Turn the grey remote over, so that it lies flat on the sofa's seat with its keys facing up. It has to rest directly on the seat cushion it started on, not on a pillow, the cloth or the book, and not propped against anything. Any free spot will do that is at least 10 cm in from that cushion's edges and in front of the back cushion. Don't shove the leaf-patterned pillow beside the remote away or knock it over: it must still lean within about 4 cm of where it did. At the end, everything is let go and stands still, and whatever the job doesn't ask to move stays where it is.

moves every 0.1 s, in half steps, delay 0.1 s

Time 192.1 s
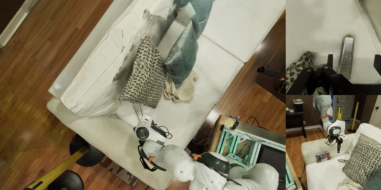C587 R497838214503600504408504462069e556682175

R466584525501508502500
R466588525501506502500
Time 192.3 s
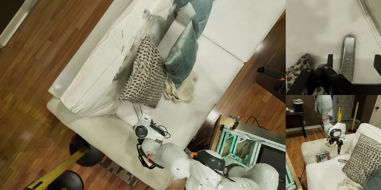C587 R496843215503600504407504464069e554687176

R469576523501506502500
R472570524501506502500
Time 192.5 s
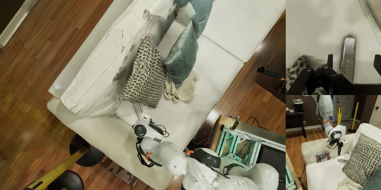C587 R495849216504600504407505464069e552693177

R471562522501506502500
R473554521
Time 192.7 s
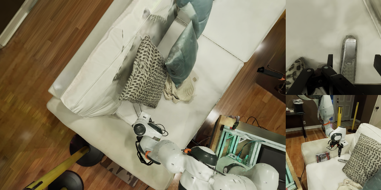C587 R495853217504600504407505464069e551696177

R476548519
R480540517
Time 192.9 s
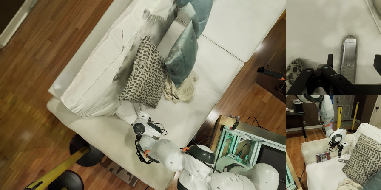C587 R494857218504600504407505464069e551701178

R480534514
R482528513
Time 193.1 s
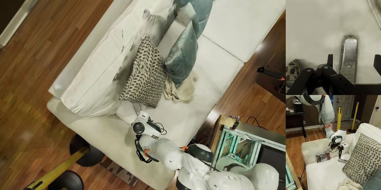C587 R493860218504600505407505464069e550704178

R481526511
R484524512
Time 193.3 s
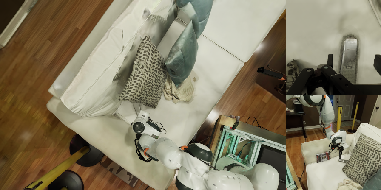C587 R493862219504600505407505464069e550706179

R486524511
R486518508
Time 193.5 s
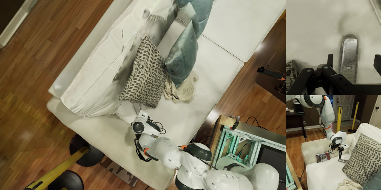C587 R493863219504600505407505464069e550708179

R486514508
R487508505
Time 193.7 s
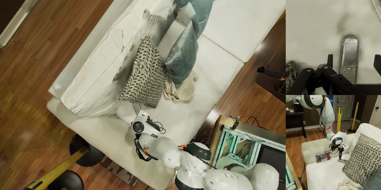C587 R492864220504600505407505464069e550709179

R488504507
R490504506
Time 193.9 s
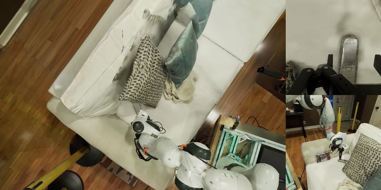C587 R492865220503600505407505464069e550710179

R491502505
R493504504
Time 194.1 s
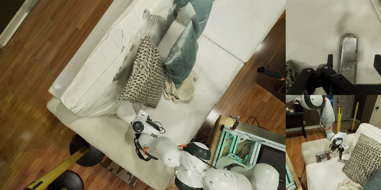C587 R492865220503600505406505465069e550710179

R497502502
hold
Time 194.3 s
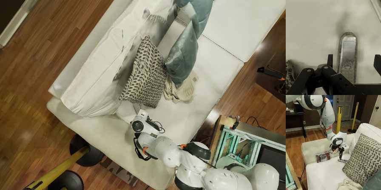C587 R491865220503600505406504466069e550710179

hold
hold
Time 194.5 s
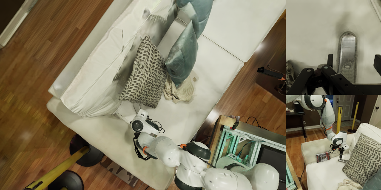C587 R491865221503600504406504467069e550711179

hold
hold
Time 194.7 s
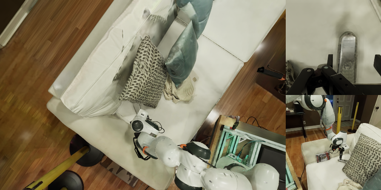C587 R491865221503600504406505467069e550711179

R503520501
R505538504498498501500
R504550507
R502552508
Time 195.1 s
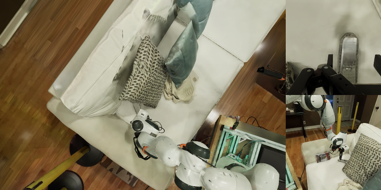C587 R491867221504600504406505467069e550712179

R498546508
R494532506498496504500
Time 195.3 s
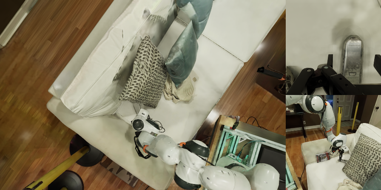C587 R493871221504600504406505467069e550715180

R491524505
R491520505
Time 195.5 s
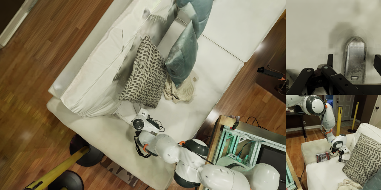C587 R493874221504600503405505468069e550719181

R491520505
R492522502499494503500
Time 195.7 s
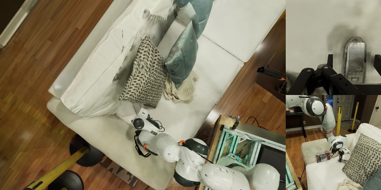C587 R493875222504600503405504468069e551720182

R494522501499494503500
R494518501501494502500
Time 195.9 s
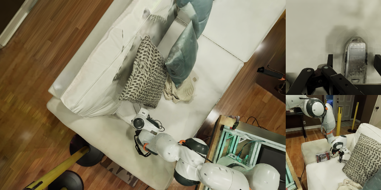C587 R493876222503600503405504468069e551721182

R494512501
R494506501
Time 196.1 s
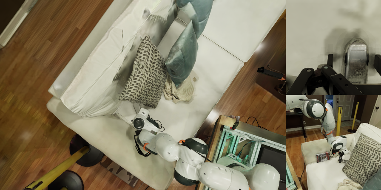C587 R492878222503600503405504468069e551723182

R495502503
R497500502501494502460
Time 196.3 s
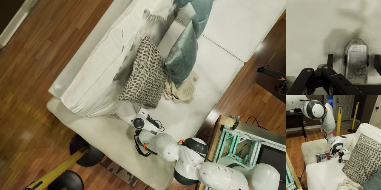C587 R492879222503600503405504468069e551723182

R498500501501494502460
R498500501501496502460
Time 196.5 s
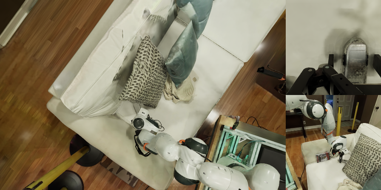C587 R492878222503600503406504467061e551724182

R498502501501498502460
R498502501501498502460
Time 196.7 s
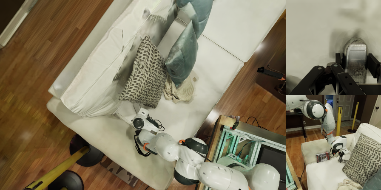C587 R492878222503600503406504466044e551724182

R501502502500500500460
R501502502500500500460
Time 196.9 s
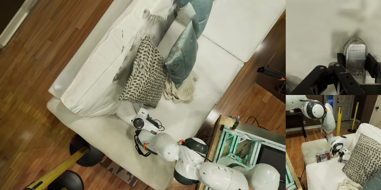C587 R492878222503600503406504466041e551724182

R501502502501500502460
hold
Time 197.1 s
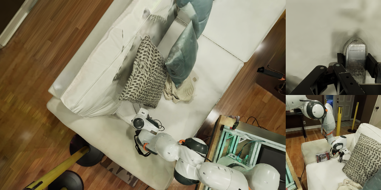C587 R492878222503600503406504466041e551724182

hold
hold
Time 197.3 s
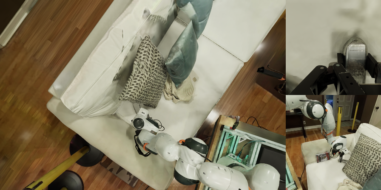C587 R492878222502600503406503466041e551724182

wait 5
R502488499
R502476499
R513464478491504501490
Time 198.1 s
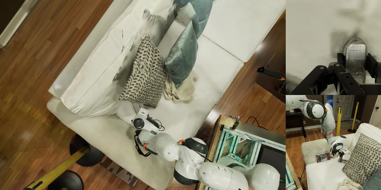C587 R492879222502600504406503466041e551724182

R521452457484508500490
R537436429468514501490
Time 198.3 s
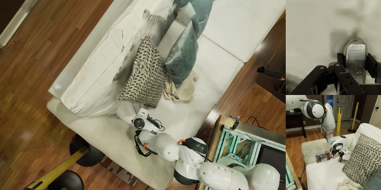C587 R492878222501600503406502467041e551723182

R547420411456518501490
R559406404448522503490
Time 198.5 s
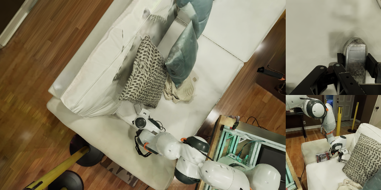C587 R493877217500600496405499470041e552720185

R570398400444522501490
R582392400442522500490
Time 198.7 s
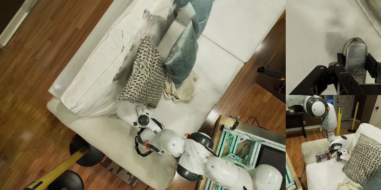C587 R496873212497599485403493477041e555715191

R588390398442520500490
R592390401442520500490
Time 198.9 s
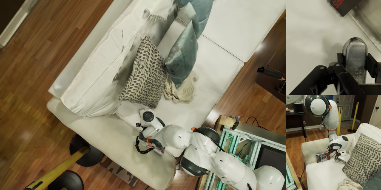C587 R500869206494596471402489485041e560709198

R597392405443518499490
R598394411444518501490
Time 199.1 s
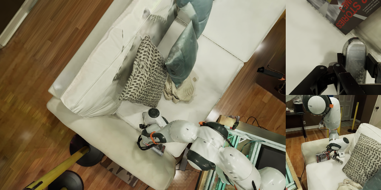C587 R504865202491592462401487491041e565706203

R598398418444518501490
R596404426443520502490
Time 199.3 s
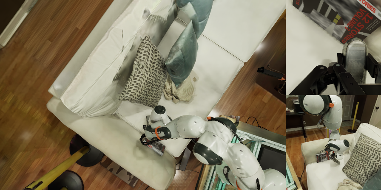C587 R510860197488586451401485498041e572702209

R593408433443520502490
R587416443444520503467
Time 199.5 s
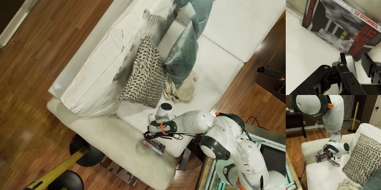C587 R518854191482576438402484508027e581700216

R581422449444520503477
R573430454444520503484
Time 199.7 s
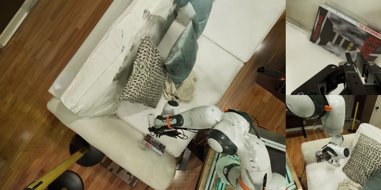C587 R524850189477567430403484516011e589700220

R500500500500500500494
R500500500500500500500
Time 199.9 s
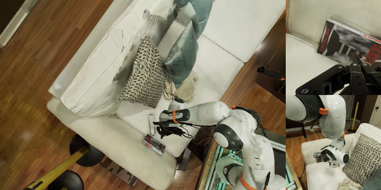C587 R530847188472559424404485523000e595700223

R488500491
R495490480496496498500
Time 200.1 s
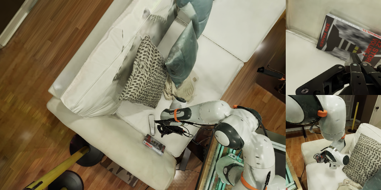C587 R530848190471561426404483524000e596700224

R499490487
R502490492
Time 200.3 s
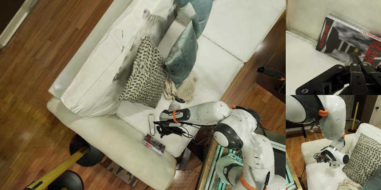C587 R529848188472561426404483522000e595700223

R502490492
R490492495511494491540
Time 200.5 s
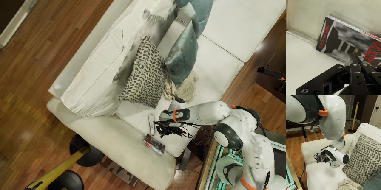C587 R529848188472561426404483522000e595700223

R478494499525490487540
R469498502541486483540
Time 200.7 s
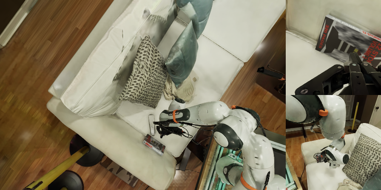C587 R528848189472562427404483522006e593700223

R466496502548484478540
R473496502551482476540
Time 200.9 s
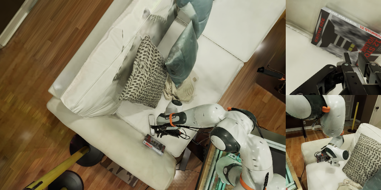C587 R524850189475569432403483517025e588698220

R483498506553482475532
R491504512554484477523
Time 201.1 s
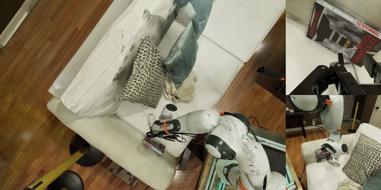C587 R520851189481578441402485512043e581695214

R495508515554484477514
R499512517554484477505
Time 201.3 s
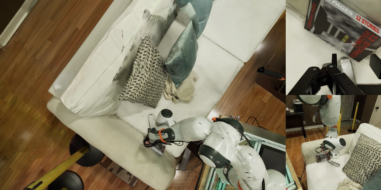C587 R517853190487586451401488506060e573693208

R499514517552484478500
R498516515553486480500
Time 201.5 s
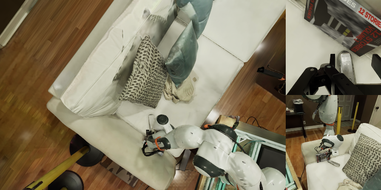C587 R516854190491591459400491502062e568692202

R497518514554486482500
R498508513538490486500
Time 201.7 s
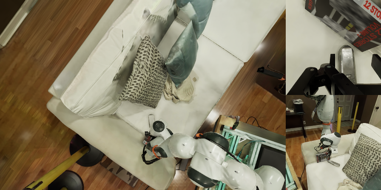C587 R516857191498597474400497496062e559692190

R498510513535490488500
R500514516533492489500
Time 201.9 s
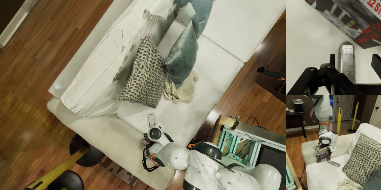C587 R515859191502598483400500493062e555692182

R503518521533494489500
R501516513525496492500
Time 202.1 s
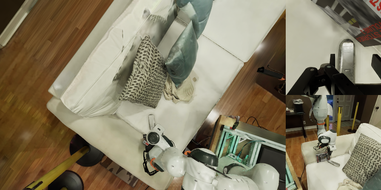C587 R515859192505600492401504490062e551693174

R496518509516498495500
R493518509508500498500
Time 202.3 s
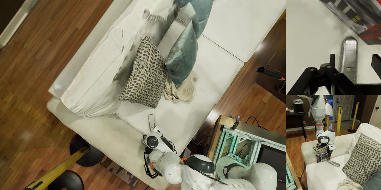C587 R515860192507600498401507489062e549694168

R495520515
R494522517
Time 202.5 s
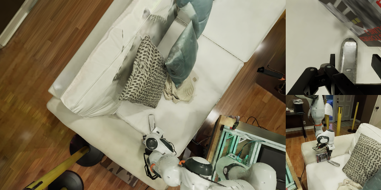C587 R515862191507600499401507488062e548695166

R494518513
R493514509
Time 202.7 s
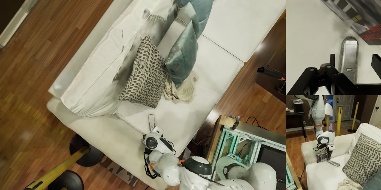C587 R515863192508600499401507488062e548696166

R495508508
R495504508
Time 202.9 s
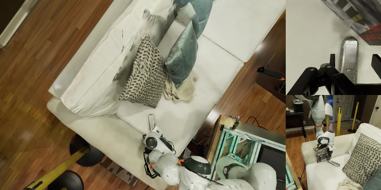C587 R515864192508600500401508488062e548697166

R497502507
R497502507
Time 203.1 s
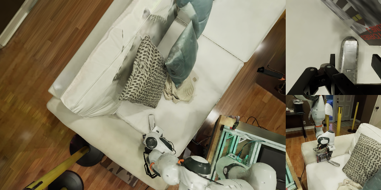C587 R515864193508600500401508488062e548698167

R499502505
hold
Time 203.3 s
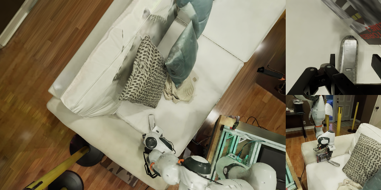C587 R515864193508600500401508489062e548698167

hold
hold
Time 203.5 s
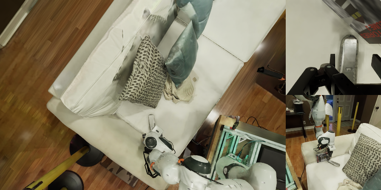C587 R515864193508600500401508489062e548698167

hold
hold
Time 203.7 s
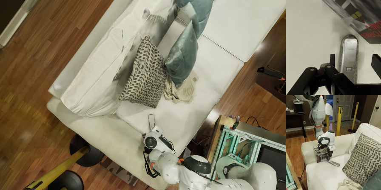C587 R515864193508600500401508489062e548698167

R500520504501498502500
R502536508
R503548510502498503500
R503552510
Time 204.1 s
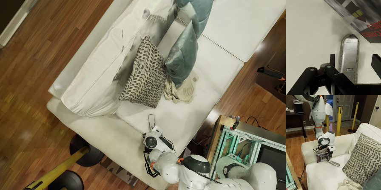C587 R515866194507600501401508489062e548700167

R501546506
R497536502
